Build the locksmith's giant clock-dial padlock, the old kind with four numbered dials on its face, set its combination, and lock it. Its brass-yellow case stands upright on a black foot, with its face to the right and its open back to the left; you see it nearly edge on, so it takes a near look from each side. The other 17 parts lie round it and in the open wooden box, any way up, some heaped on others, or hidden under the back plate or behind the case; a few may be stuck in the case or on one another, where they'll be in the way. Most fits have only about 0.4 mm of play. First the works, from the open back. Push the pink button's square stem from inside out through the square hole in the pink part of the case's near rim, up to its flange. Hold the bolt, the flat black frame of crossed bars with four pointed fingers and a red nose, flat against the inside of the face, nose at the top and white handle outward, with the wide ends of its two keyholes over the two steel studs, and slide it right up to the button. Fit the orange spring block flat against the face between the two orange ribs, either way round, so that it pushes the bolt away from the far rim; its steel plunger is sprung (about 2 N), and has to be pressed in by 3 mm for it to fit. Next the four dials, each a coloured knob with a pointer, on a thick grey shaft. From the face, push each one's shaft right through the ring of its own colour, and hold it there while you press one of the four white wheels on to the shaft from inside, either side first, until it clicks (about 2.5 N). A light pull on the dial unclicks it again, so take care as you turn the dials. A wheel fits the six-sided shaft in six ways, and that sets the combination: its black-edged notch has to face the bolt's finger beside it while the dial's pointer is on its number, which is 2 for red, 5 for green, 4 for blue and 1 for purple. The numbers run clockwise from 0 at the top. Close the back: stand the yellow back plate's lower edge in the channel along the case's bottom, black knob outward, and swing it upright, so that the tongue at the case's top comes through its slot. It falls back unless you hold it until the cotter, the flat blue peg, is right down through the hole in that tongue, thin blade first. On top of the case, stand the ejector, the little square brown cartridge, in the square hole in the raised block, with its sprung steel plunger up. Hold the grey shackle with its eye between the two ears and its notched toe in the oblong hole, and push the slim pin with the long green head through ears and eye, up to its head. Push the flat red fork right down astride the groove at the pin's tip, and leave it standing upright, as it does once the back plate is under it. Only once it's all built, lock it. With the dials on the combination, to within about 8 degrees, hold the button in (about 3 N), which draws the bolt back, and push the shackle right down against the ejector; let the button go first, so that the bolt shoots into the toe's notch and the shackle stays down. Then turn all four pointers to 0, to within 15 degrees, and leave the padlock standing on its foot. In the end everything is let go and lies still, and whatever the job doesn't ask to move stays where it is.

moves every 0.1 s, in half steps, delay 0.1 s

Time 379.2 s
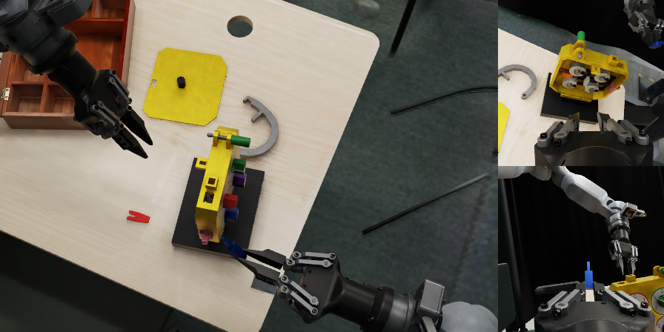C567 R498707304408491537536514592011e618683208 L466719344556573461487461409028e403603308

R500494506510500494490 L487512527506500504500
R500492506508500496490 L489512527506502504500
R502492506508502496490 L491512528508502504500
R502494506510502494490 L491512528508500504500
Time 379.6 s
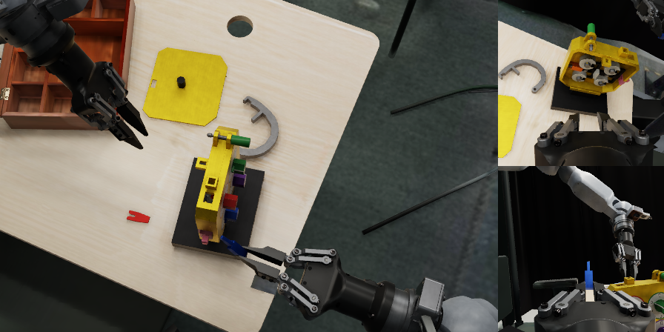C567 R498707305407493537536506593011e618682209 L463721350553577464486465407028e405604310

R502494506510500494490 L491514528506500502500
R502492508510500496490 L491514528506502502500
R502492508510500496490 L491514528506502504500
R500494506508500494490 L493512528506500504500
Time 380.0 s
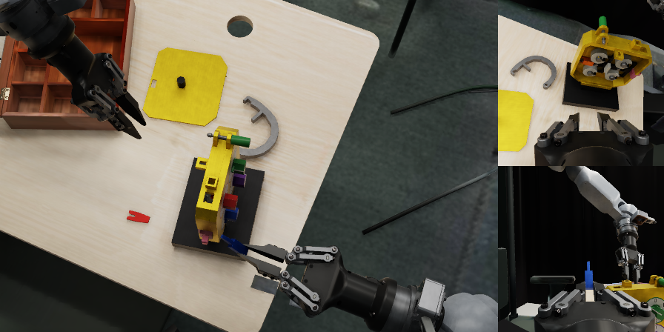C567 R498706305407495536536500593011e619681209 L462724354552578466486469406028e407605312

R500494508508500494490 L493512528506500504500
R500492506510500496490 L493514528506500504500
R502494508510500496490 L497514530508502504500
R502494508508500494490 L497514528508502504500
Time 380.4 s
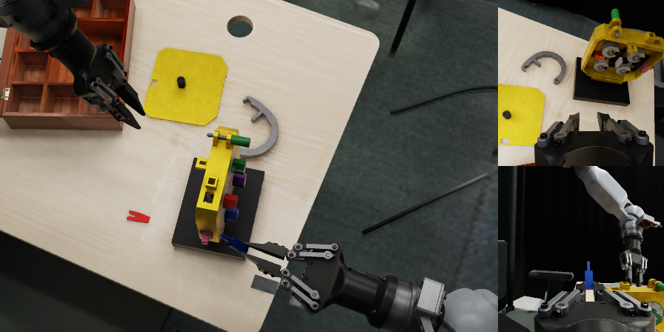C567 R498706306407497536536493593011e619681210 L461726360550581469486473405028e410606314

R502492508508502494490 L499512528506502502500
R500492506510500496490 L497514528506500502500
R500494506510500496490 L497514528506500504500
R500494508510500494490 L499514528506502504500
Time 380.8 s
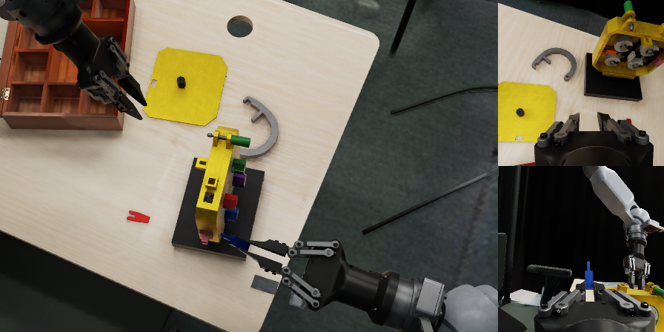C567 R499706307407499536535486592011e619680211 L461729366548584473486477404028e413608316

R500492506508500494490 L499512528506502504500
R500492506508500496490 L499514528506500504500
R500494506510500496490 L503514528508500502500
R500494506510500496490 L505514528508502502500
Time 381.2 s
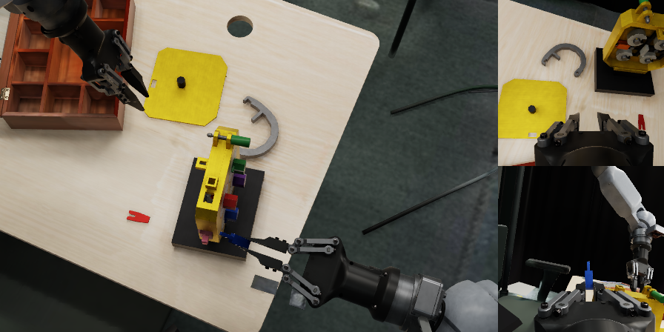C567 R499706307406501535534480592011e620679211 L461732370546585476486481403028e415610318

R502492508510500496490 L503514528506502504500
R500492508510500494490 L505514530506502504500
R500492508510500494490 L505514530506500504500
R500490506508500496490 L505514528506500504500e506516506
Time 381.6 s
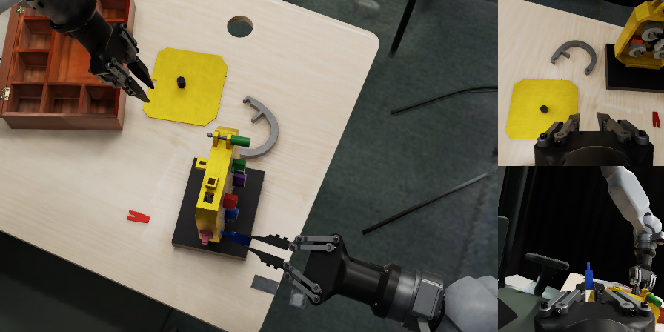C567 R499706308406503535533473590011e620679212 L462735376544587479484485402028e419612320

R500492506508500496490 L505512526506500502500e506516506
R500492506510498496490 L507512528506500502500
R500492506510498496490 L503514528506502504500
R500494508510500494490 L505514528508502504500
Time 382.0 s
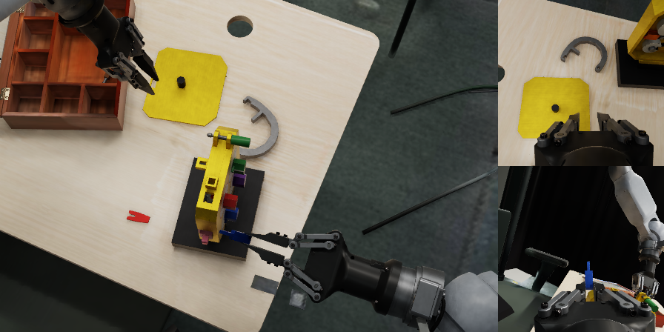C567 R499705309406505534531466589011e620678212 L464738381542589483484489402028e421615322

R498492508510500494490 L505514528508500504500
R498490506510500496490 L505514526506500502500
R500492506510500496490 L505514528506502502500
R498492506510498496490 L503514528506502504500
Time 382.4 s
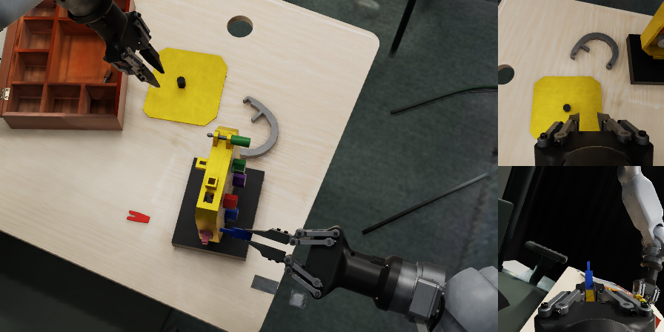C567 R499705310407507535529460587011e620678213 L465740386541590486483493402028e424617323

R498492506508500496490 L505512524506500504500
R500492508512500493490 L505514522506500502500
R498492508516498491490 L505518522506500502500
R501490512518498489490 L507520522506502504500
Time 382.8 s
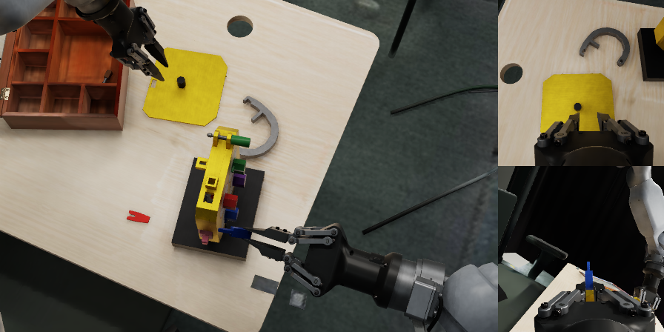C567 R499705310407509535527453584011e620677213 L466743391539591490483497402028e428620325

R498488510518498491490 L509518522504502504500
R498488510520496489490 L509522514
R497490512523496487490 L508526506
R497486514523496487490 L508526500
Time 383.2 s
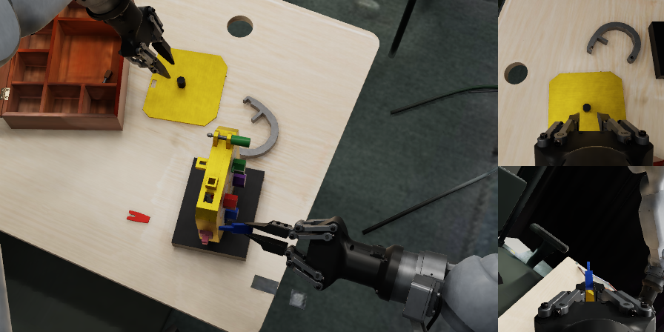C567 R500705312407513534520440577011e621676215 L468747394537592492482499402028e431624326

R495486512525496485490 L506514502e496512500
R495486516531494483490 L502504502
R495486516533492483490
R495486518533492483490
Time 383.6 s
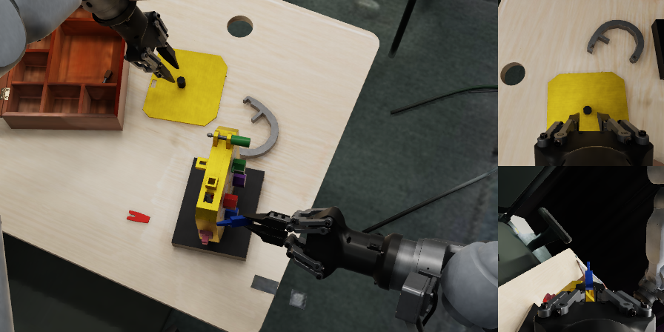C567 R499704314407518533509424564011e621675217 L470750394538592492482499402028e431627326

R495486518533492483490
R495486518533492483490 L496500500
R495486518533492483490
R493486516533492483490
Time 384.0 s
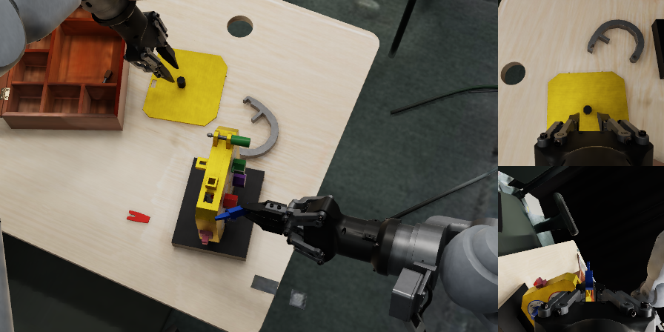C567 R499703318409524533492410542011e620675221 L469750394538592492482499402028e431627326

R491486514533490483490
R489486515533488483490e501484526
R489486517533488483490e501480528
R491492514533488481490
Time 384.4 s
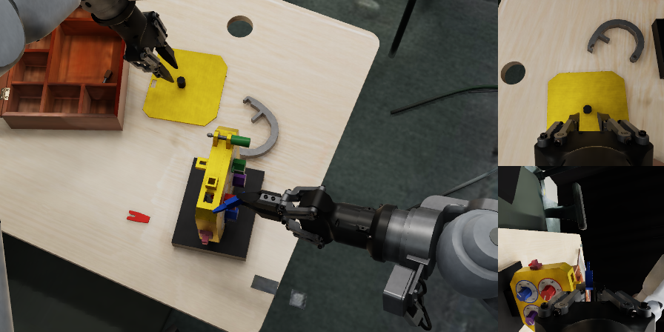C567 R498702321410528533479405522011e620673225 L469750394538592492482499402028e431627326

R491492512531488483490
R489490513531488483490
R489490515531486483490
R489486515531486485490e501472530
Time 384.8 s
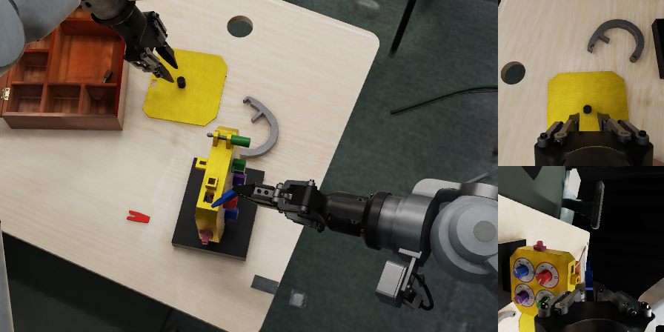C567 R496702323411533532464407497011e619671229 L469750394537592492482499402028e431627326

R491488516531486485490e503464532
R491494512531484481490
R488494511531484483490
R489492513531482485490
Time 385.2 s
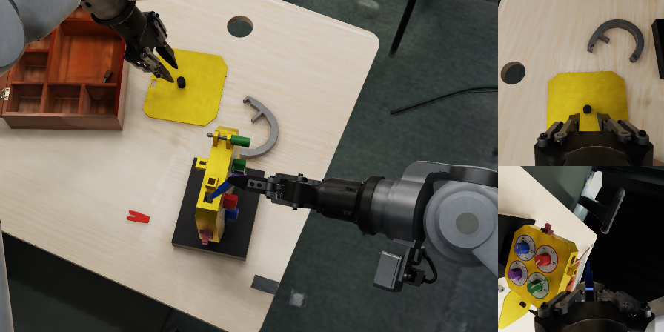C567 R495700326412537531454416472011e619666235 L469750394537592492482499402028e431627326

R488494511529482483490e500456536
R489492515529484483490e502444538
R491494512529480481490
R490498510527478483490
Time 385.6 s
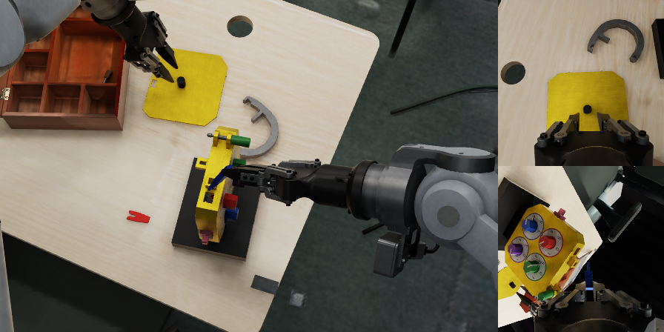C567 R493699329414542528449430449011e619659241 L469750394537592492482499402028e431627326

R491494512527478483490
R491496512527480483490e492444538
R489494513525478481490e490432542
R492498510525476479490
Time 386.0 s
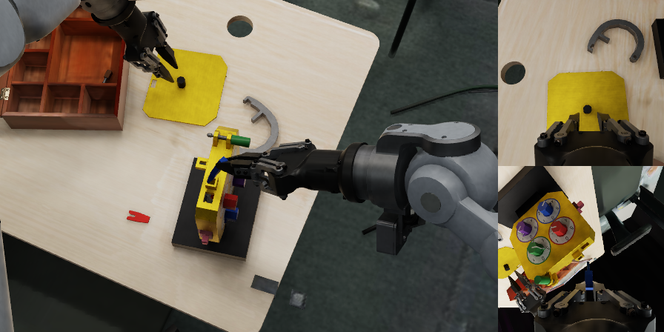C567 R491699331416549523452451427011e617651249 L469750394537592492482499402028e431626326

R491496512525476479490
R491496512523478481490
R491494512523476481490e478436537
R493496512521478481490e476432537
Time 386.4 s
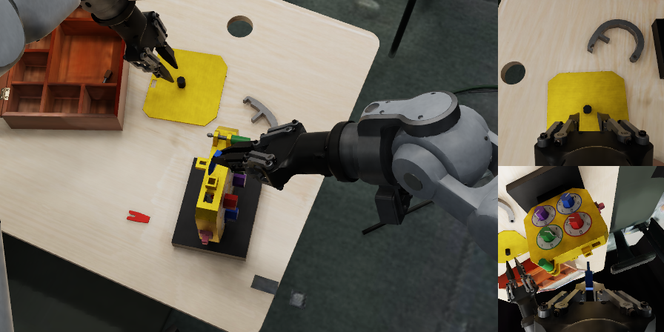C567 R490699333419556519459469414011e614643255 L469750394537592492482499402028e431626326

R496498508513486485490
R494500506511486487490
R494500506513482485490
R492496506513484485490
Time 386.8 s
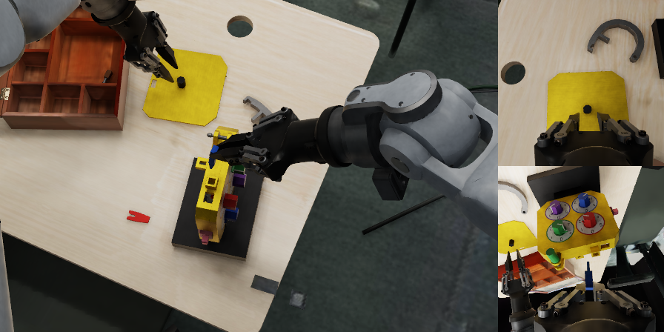C567 R489699335424563516467483407011e610633260 L469750394537592492482499402028e431626326

R492498508513486487490
R492500504513484485490
R492498506513484485490e473456521
R490498506508490492490e479470515
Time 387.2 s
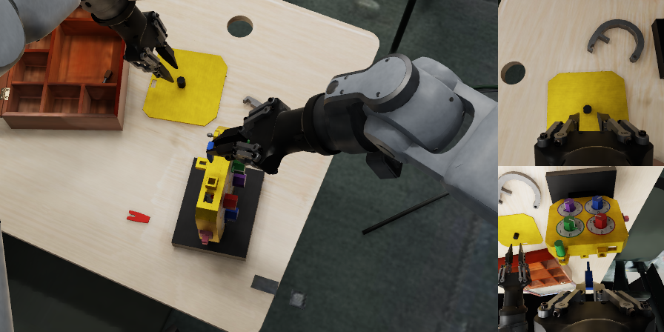C567 R488699336429569514476495403011e606628264 L469750394537592492482499402028e431626326

R494504504
R494508500
R492508500
R490508500
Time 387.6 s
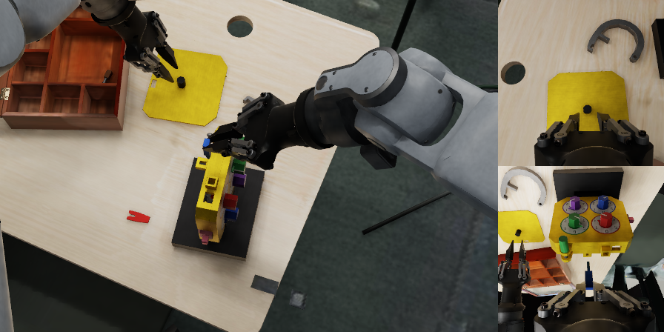C567 R487700337430570514479498402011e603625266 L469750394537592492482499402028e431626326

R490508502
R492506500
R496502500
hold
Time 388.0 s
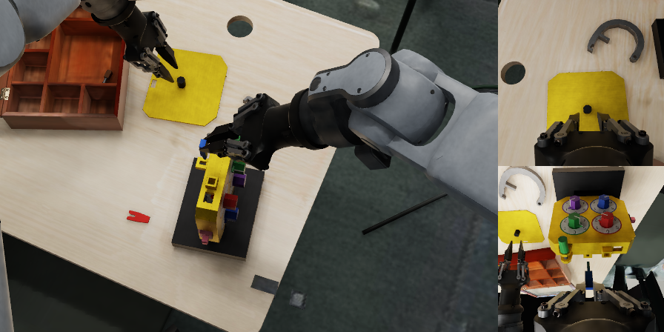C567 R486701338430570514479498402011e602626266 L469750394537592492482499402028e431627326

hold
R496500498
R496500498
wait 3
L502506500
L504512500
L506514500502498500500
L510512500
L508510496
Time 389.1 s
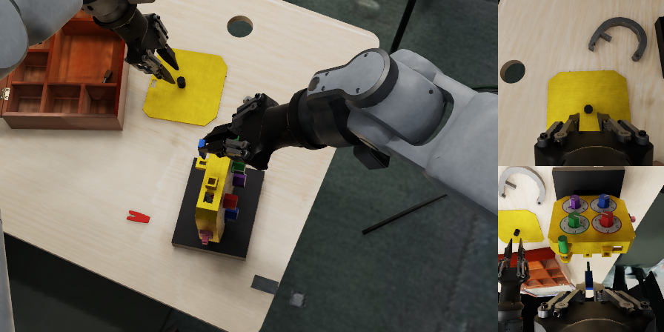C567 R485701337430570514479498402011e602626267 L470752394537592493483499401028e431627326

L504510498
L506512498
L506512500
L508510502
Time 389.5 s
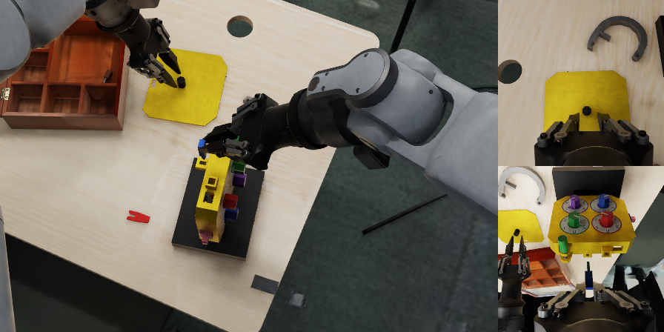C567 R485701337430570514479498402011e602626267 L470754393537593493483499401028e432628326

L508510502
L508510502
L506510502
L506508502
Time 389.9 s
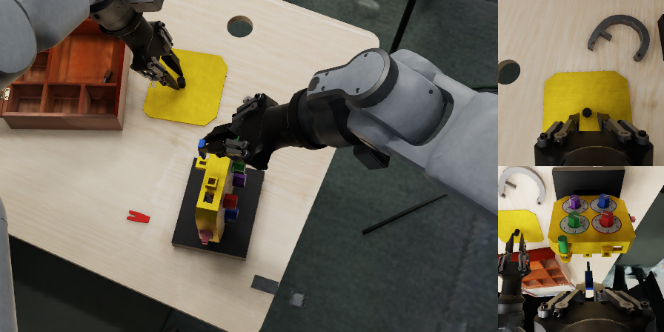C567 R485701337430570514479498402011e602626267 L471755393537593493483499401028e433630327

L508508502
L508508502
L506506502
L504502502
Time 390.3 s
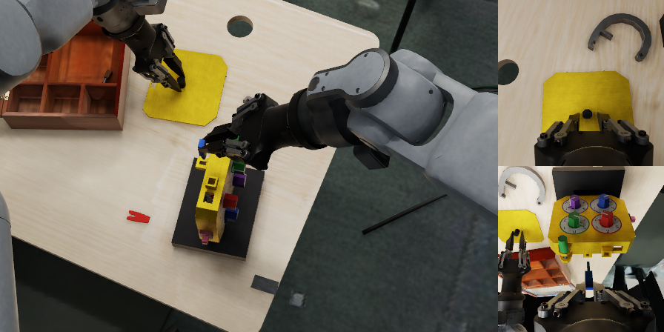C567 R485701337430570514479498402011e602626267 L472757393537593493483499401028e433631327

L504500502500500498472
L504500502500500498472
L502502500500500500482
L502502500500500500487
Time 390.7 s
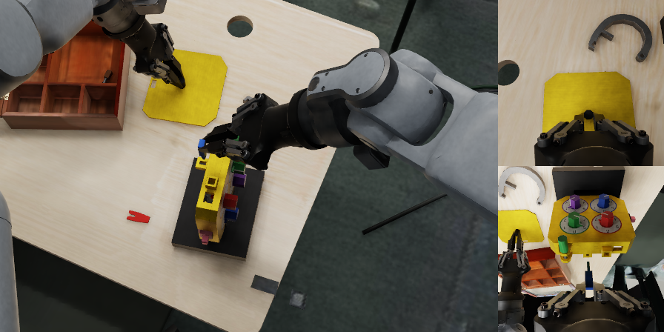C567 R485701337430570514479498402011e602626267 L472757393538592493483499401014e433631327

L502500500500500500486
L502502500500500500486
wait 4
L500480500
L500460498
L500452494510510496490
L499460488520520493490
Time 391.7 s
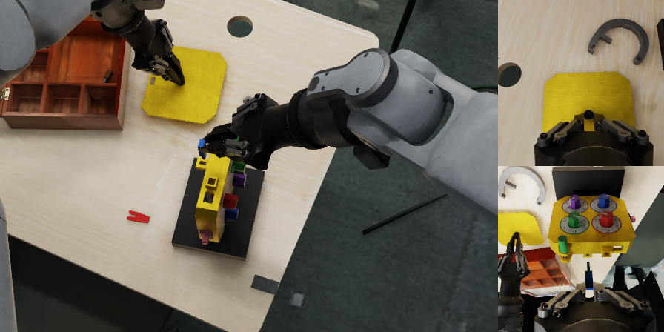C567 R485701337430570514479498402011e602626267 L472751393538592495480502402014e431626326

L499472474522524491490
L501474470522526491490
L499476470524526491490
L501474472526526489490
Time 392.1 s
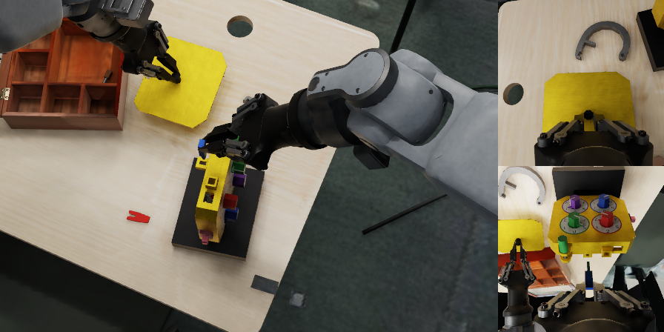C567 R485701337430570514479498402011e602626267 L471747390542591502465518408014e424617323

L501476468524526489490
L501478468524526489490e439482469
L501478470526526489490e432492467
L505476474527524487490
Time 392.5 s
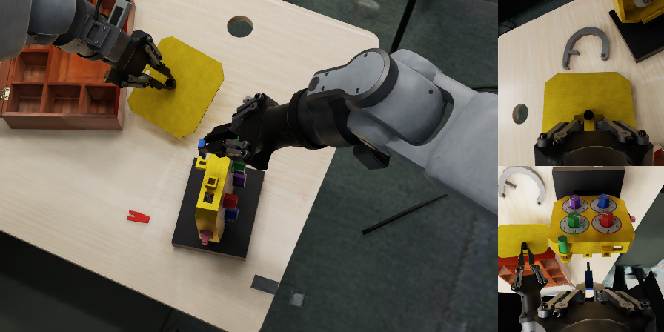C567 R485701337430570514479498402011e602626267 L469743384549586511449539424014e413611317

L507474474527524487490
L503478472525524487490
L503480470526524489490
L503480472526524489490e442516463
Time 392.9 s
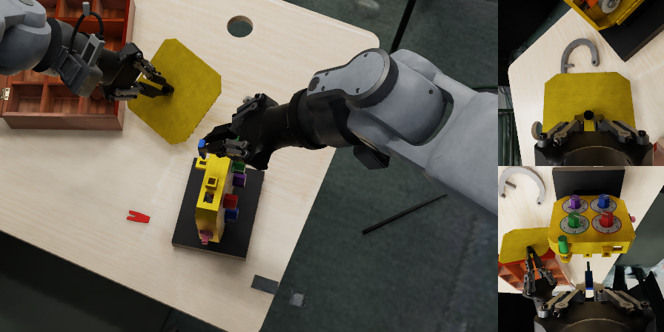C567 R485701337430570514479498402011e602626267 L469740380557580517441555441014e403611311

L505478474527524487490e442522461
L507478478527522487490
L509478476527522487490
L507480474528522489490
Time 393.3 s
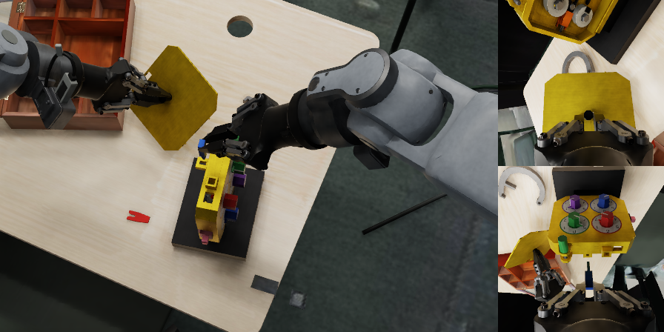C567 R485701337430570514479498402011e602626267 L469737375566572522437569465014e393614304

L503484474528522489490
L507482476528522489490
L505486476528522489490
L505486474530522491490
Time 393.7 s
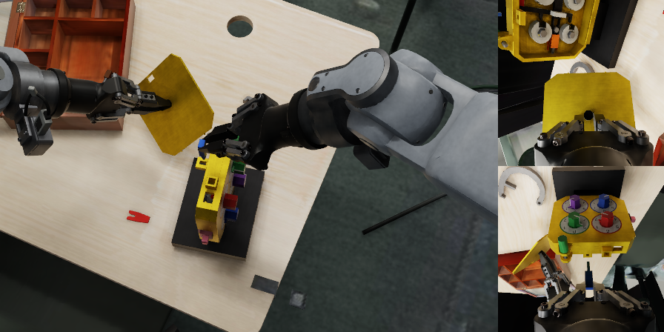C567 R485701337430570514479498402011e602626267 L470734370575562524438578492014e387618299

L503488474530522491490
L507486474528522491490
L505488476528522493490
L503486480530522493490
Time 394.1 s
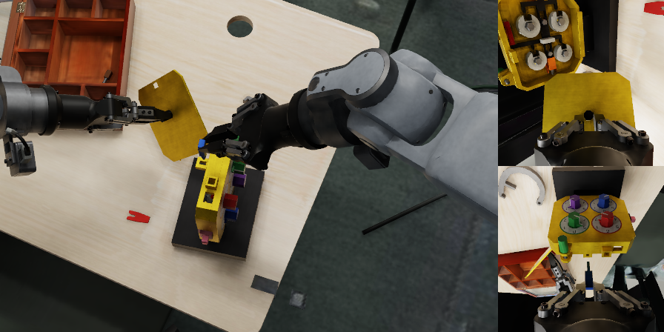C567 R485701337430570514479498402011e602626267 L471731364582553522443580519014e384621297

L503488478530524493490
L503490476528524493490
L505492478528522493490
L507492478530522495490
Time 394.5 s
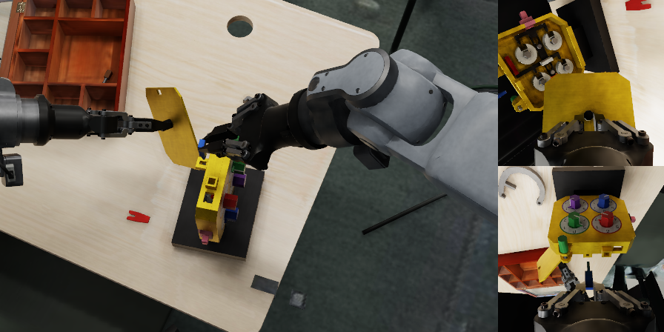C567 R485701337430570514479498402011e602626267 L472729359588544518453576545014e384623297

L507492476530524495490
L507490478530524495490
L505492478530524495490
L505492476528524495490
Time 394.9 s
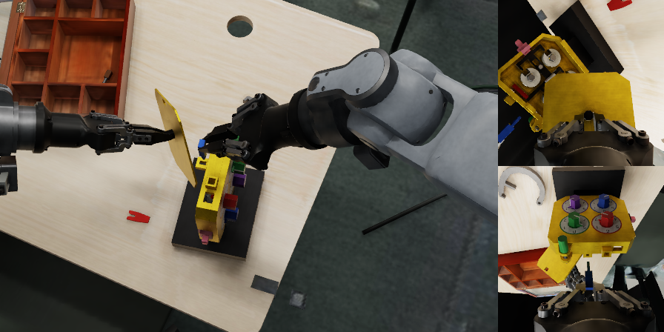C567 R485701337430570514479498402011e602626267 L473728353593537510467563570014e386625300

L505492478528524495490
L507492478530524495490
L507492478530524495490e502512502
L507492478530524495490e498514500
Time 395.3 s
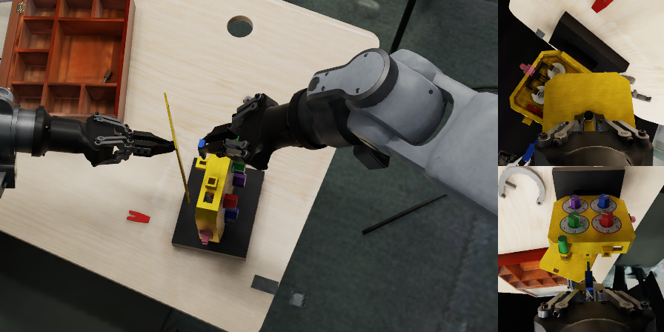C567 R485701337430570514479498402011e602626267 L474727349594533502481549585014e388626302

L507490482530522495490
L507492480528522495490
L505494488516514495490
L506496490518514495490e492518492
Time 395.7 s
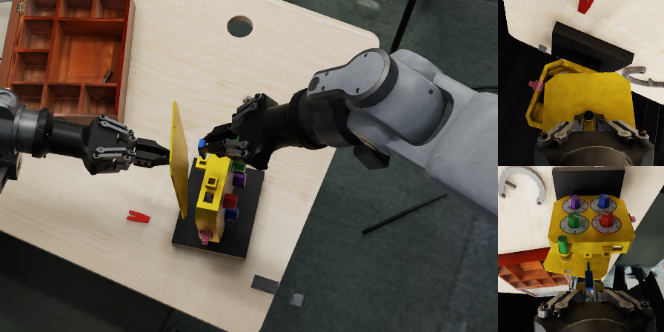C567 R485701337430570514479498402011e602626267 L475725344595530493497532595014e388628302

L505494484524518493490e487522489
L506490492518512493490
L506494494518510495490
L508496490522514493490
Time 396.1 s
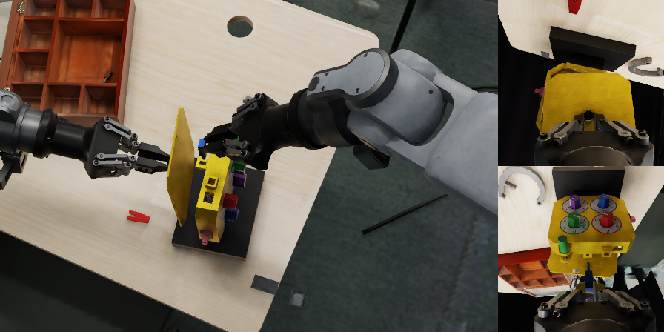C567 R485701337430570514479498402011e602626267 L476725341595528487508519598014e387631301

L508496492520512493490e479536477
L506492498516508493490
L508492498512506493490
L510494496510506494490
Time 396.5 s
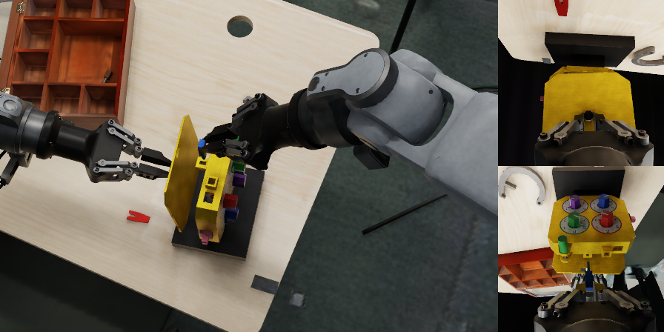C567 R485701337430570514479498402011e602626267 L477725339595527482517507598014e385637298

L508496496510504496490
L506494498508504498490
L510494500
L512496499
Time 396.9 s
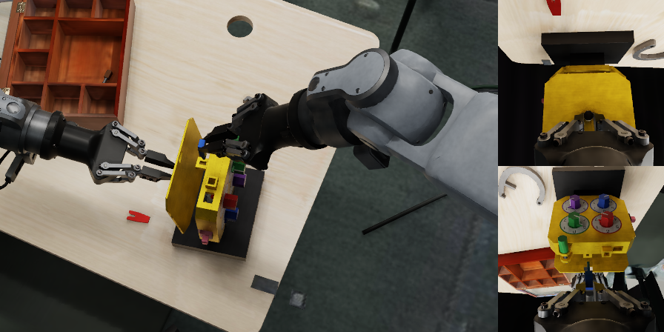C567 R485701337430570514479498402011e602626267 L478725338594526480520501598014e383640296

L512498497
L512498497
L512500497
L512500497
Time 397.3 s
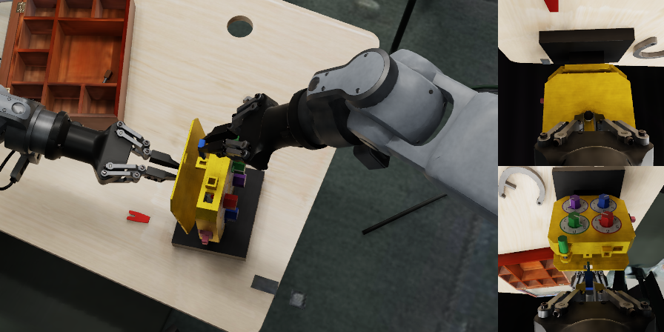C567 R485701337430570514479498402011e602626267 L481725337595526480520501598014e383641296

L512500495
L512500495
L510498498
L506498498
